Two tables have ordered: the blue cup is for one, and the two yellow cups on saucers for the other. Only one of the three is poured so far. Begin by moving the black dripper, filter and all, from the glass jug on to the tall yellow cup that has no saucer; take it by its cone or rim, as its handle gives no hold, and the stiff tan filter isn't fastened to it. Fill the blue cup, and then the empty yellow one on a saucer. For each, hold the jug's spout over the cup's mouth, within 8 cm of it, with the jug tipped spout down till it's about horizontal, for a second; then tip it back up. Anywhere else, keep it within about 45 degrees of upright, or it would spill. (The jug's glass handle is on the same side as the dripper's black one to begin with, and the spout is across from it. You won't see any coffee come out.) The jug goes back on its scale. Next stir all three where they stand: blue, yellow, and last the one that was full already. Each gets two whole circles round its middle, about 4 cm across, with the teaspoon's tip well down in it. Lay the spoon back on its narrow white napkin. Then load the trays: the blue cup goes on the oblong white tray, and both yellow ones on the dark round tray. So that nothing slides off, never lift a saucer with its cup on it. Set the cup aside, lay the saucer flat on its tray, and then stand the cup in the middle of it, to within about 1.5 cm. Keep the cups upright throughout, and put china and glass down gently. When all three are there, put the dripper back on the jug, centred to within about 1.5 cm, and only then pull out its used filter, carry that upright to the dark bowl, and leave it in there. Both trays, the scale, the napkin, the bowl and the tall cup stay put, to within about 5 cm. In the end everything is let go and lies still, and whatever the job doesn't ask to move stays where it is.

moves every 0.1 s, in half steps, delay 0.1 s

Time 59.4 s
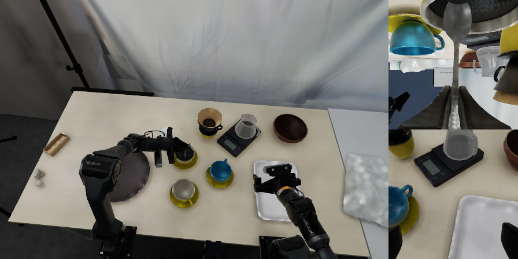C556 R573708339490566574599500514099 L498717376588545512489495599007

L497458514
L498478504
L500492500
L500494502
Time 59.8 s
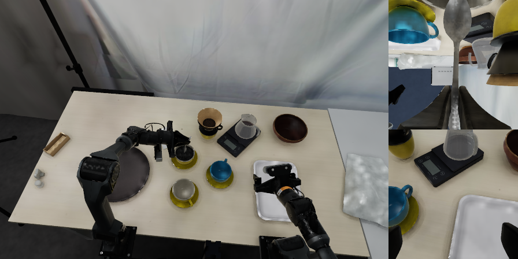C556 R573708339490566574599500514099 L498713378588546512489496599007

L500492502
L500492502
L502494500
L502496500
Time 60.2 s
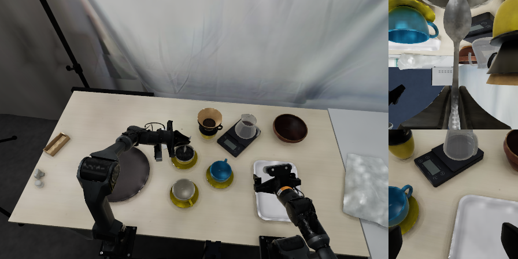C556 R573708339490566574599500514099 L498713378588546512489495599007

hold
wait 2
L483500515506504508500
L464500532515508515500
L443504549528518530500
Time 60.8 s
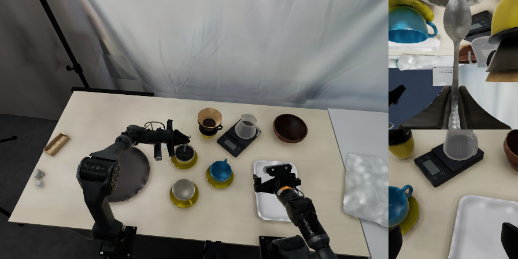C556 R573708339490566574599500514099 L496711380587548513491490599007

L427512558536528542500
L425520556539536552500
L427524552539540558500
L435534546538540562500
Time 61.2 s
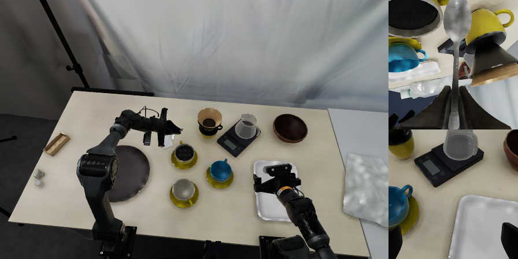C556 R573708339490566574599500514099 L485710390575566512513469594007

L438544544534538566500
L446560537530538568500
L454570531526540571500
L467580522524542571500
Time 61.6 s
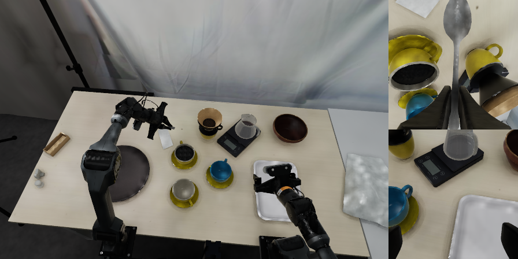C556 R573708339490566574599500514099 L476716397549586513544463582007

L473584520524542571500
L479586519526544569500
L483586523530546566500
L485590525530550564500
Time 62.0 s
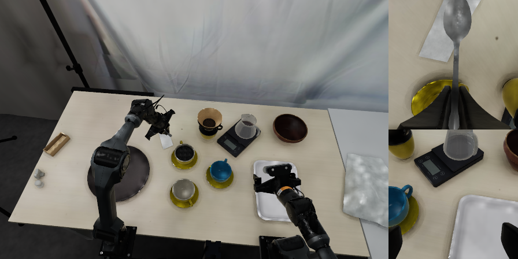C556 R573708339490566574599500514099 L472728398517597515574477563007

L485600521528554563500
L487602517523552553500
L491598515518548543500
L497580512511532525500
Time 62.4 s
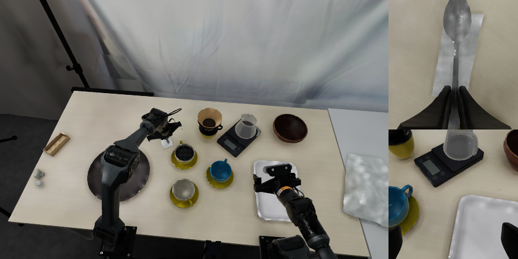C556 R573708339490566574599500514099 L470743400493596526592496539007

L501564510507518514500
L502546506502510506500
L504538504502506502500
L506532502
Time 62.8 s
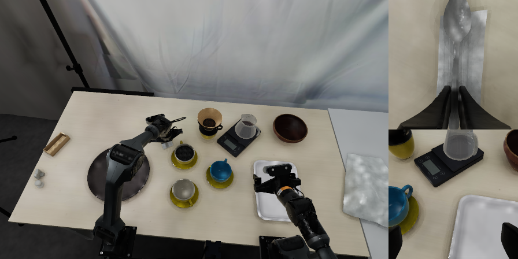C556 R573708339490566574599500514099 L469750401490595528595501533007

L506528500
L504524500
L504518500
L504516500
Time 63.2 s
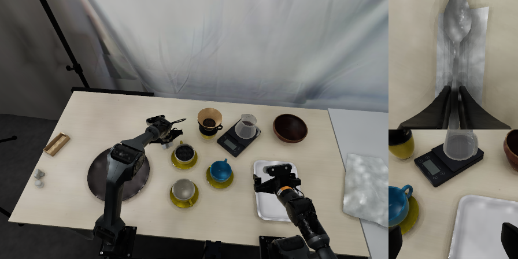C556 R573708339490566574599500514099 L469752401490595528595500532007

L504516500
L504516500
L504512500
L504508500
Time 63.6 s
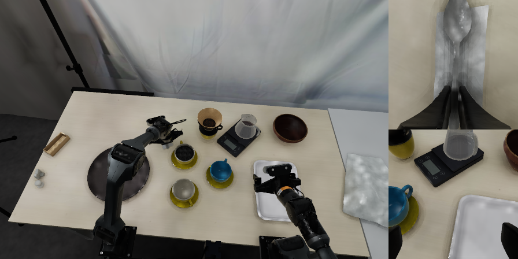C556 R573708339490566574599500514099 L470753401490595529595500531007

hold
hold
hold
hold
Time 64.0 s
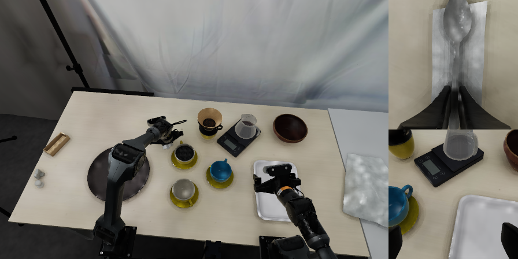C556 R573708339490566574599500514099 L470753401490595529595500531007

R480510499492492500500 L500500498500500500523
R458520498484484499500 L500500498500500500523
R426532498468474496500 L500498498500500500515
R402544500453468491500
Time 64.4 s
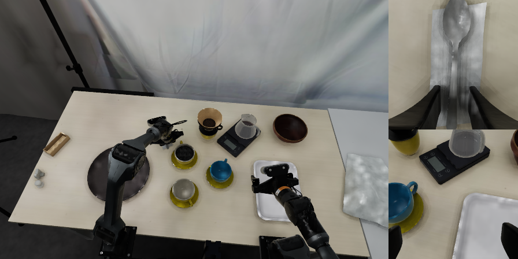C556 R568710339485571569598500521099 L470754401490595529595500531029

R386552501441468483500 L498480494
R380558499435470478500 L499460488
R392560504442476475500 L501436482
R406562509453482477500 L503420476
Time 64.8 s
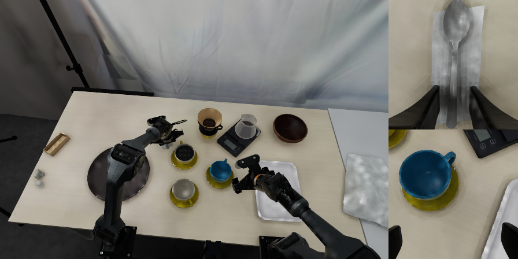C556 R548720339484592537592500539099 L470750400490595530595500531029

R435556520471490486500 L491418452500512496500
R458550528486496493500 L480422433504522494500
R479530521 L467424408509536489500
R487514517 L458422398517544485500
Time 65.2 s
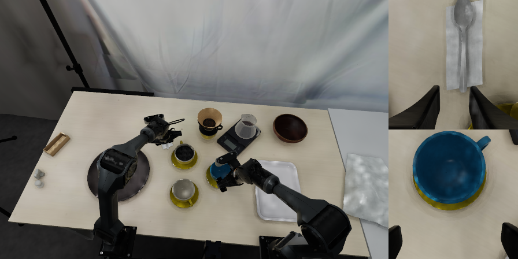C556 R541729342490597524590499543099 L467737389494595531598499521029

R491500513 L452418395529548486500
R491498511 L452418395537550488500
R490498509 L452418397546548493500
R492498508 L452418397552544499500
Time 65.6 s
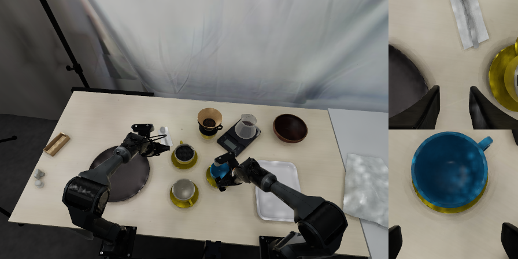C556 R541729343490597524590499543099 L458725369511589545599491492029

R494498506 L452420401554534503500
R496500504 L452420405554526505500
L464436426544516503500
L473450443534510502500
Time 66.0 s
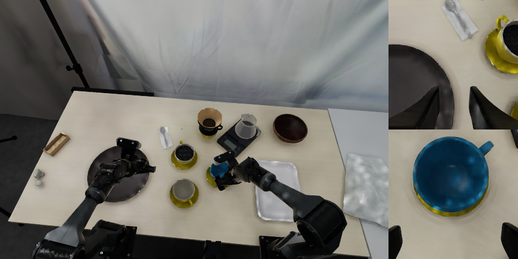C556 R540729343489596525590499543099 L450713353520573566596499473029

L486472469518504501500
L495486484506502500500
L500492496
L502496498
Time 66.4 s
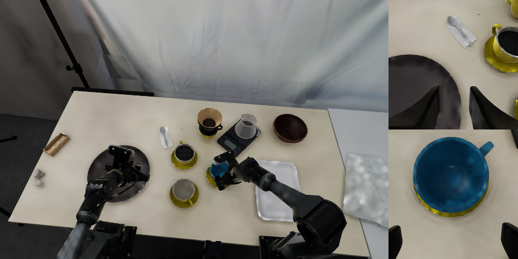C556 R540729343489596525590499543099 L449709349520567571596502471029

L502494500
L502494500
L502496500
L502494502
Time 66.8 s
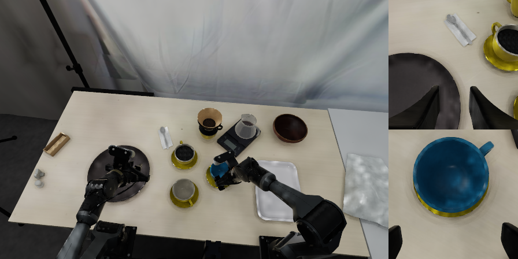C556 R540729343489596525590499543099 L449709349521568571596501471029

L500494502
L500494502
L500496502
hold
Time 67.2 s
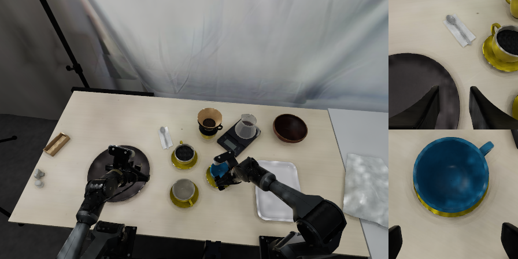C556 R540729343489596525590499543099 L449709349521567571596501471029

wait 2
R495520510
R489540521
R484556537
R481564547
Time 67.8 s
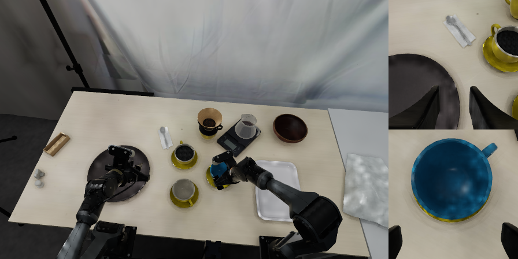C556 R538734346489596524590499543099 L449709349521567571596501471029

R477554553
R477542553
R481528545
R486520535
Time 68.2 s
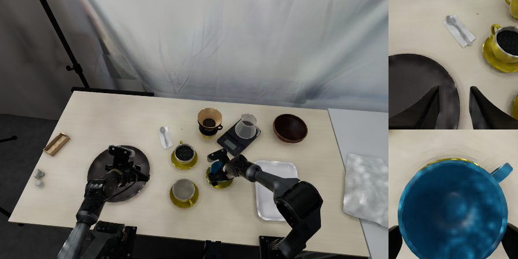C556 R534743354489596524590499543099 L449709349521567571596501471029

R491514525
R495510518
R499506512
R502502508
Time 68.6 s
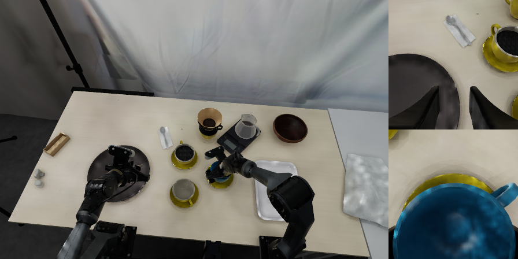C556 R533745357489596524590499543099 L449709349521567571596501471029

R502500504
R502500504
R502500504
hold
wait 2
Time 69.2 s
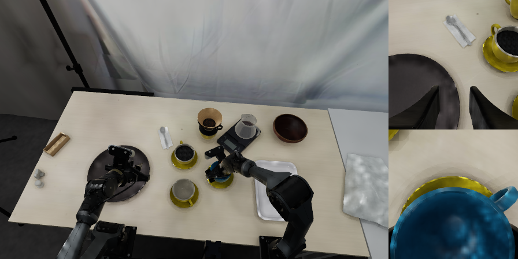C556 R533745358489596524590499543099 L449709349521567571596501471029

hold
R500500500500500500492
R500500500500500500492
R500500500500500500485
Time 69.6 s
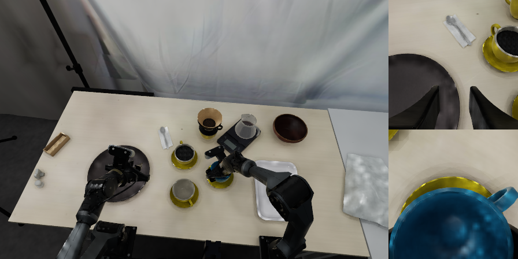C556 R533745358489596524590499543092 L449709349521567571596501471029

R500500500500500500485
R500482500500500500485
R500464500500500500492
R507452488500500500492
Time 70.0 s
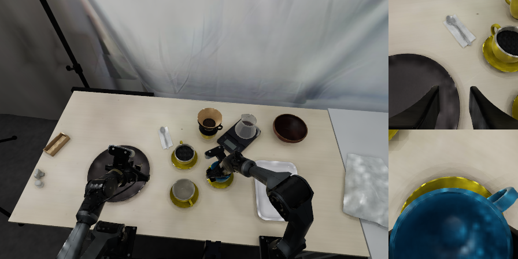C556 R533744358490597524590499543091 L449709349521567571596501471029

R515440477502500500492
R535448444
R557464411
R573486382
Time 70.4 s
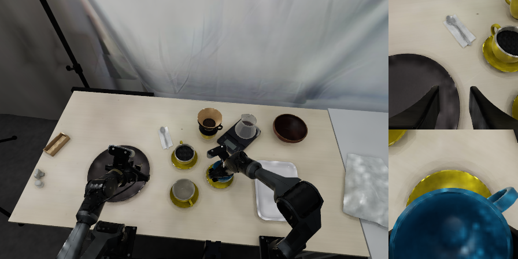C556 R537737351489596524590499543091 L449709349521567571596501471029

R577496375
R564502396
R551506417
R529518450
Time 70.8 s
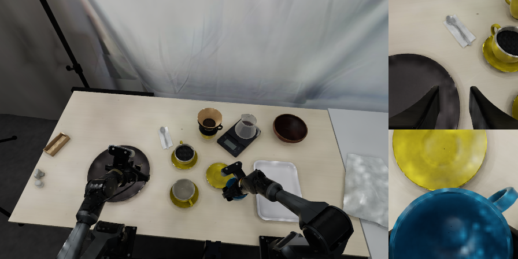C556 R550738332490597522591499542091 L449709349521567571596501471029

R514528473
R503530490
R500526498
R500524500
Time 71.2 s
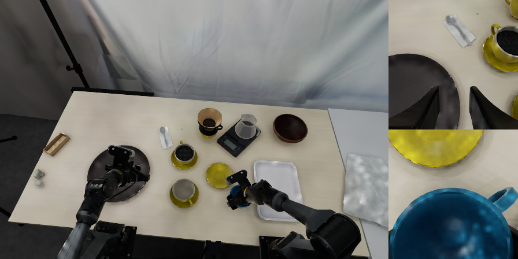C556 R552742329489596524591500542091 L449709349521567571596501471029

R500522500
R500518498
R500514498
R500510496
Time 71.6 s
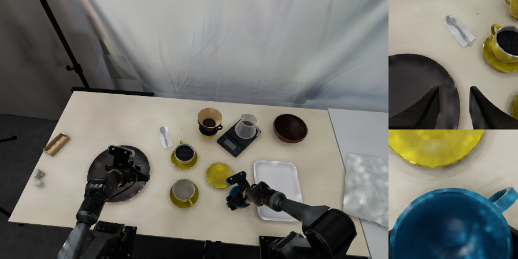C556 R552745329489596525591500542091 L449709349521567571596501471029

R500506496
R502504496
R502502496
R502502496
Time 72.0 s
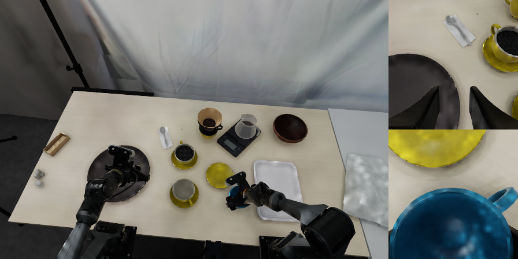C556 R552746329489596525591500542091 L449709349521567571596501471029

R502502496
R502502496
hold
hold
hold
